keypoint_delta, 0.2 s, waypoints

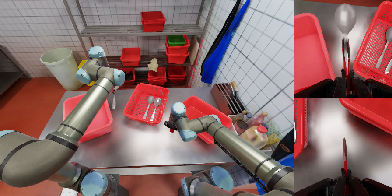R 177 828 426, 5 99 13, 94 0 -35, 4. L -266 608 623, -1 99 14, 99 0 12, 8. Camera 986, -1 75 66, 100 1 0

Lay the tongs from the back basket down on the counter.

R498545483505499497497499500 L561512530497501494513501502
